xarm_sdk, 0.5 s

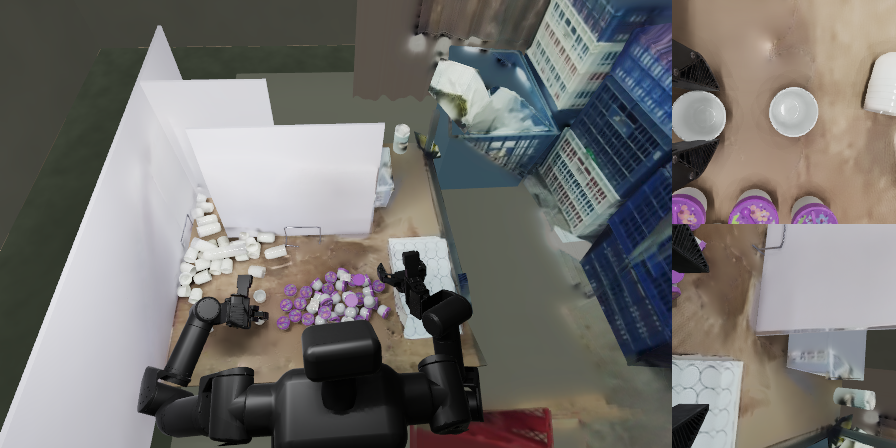R 478 -229 223, 81 11 -57, 13 -99 0, 108. L 368 275 31, 24 -11 -97, -7 -99 10, 46. Camera -109 13 1417, 53 -3 -85, -5 -100 0
right.set_servo_cartesian([477.6, -229.5, 223.4, -180.0, -55.3, 7.7])
right.set_gripper_position(850)
left.set_servo_cartesian([367.8, 275.1, 30.9, 174.0, -14.0, -2.4])
left.set_gripper_position(363)

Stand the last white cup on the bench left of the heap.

left.set_servo_cartesian([366.2, 275.3, 28.7, 173.8, -13.9, -2.0])
left.set_gripper_position(479)
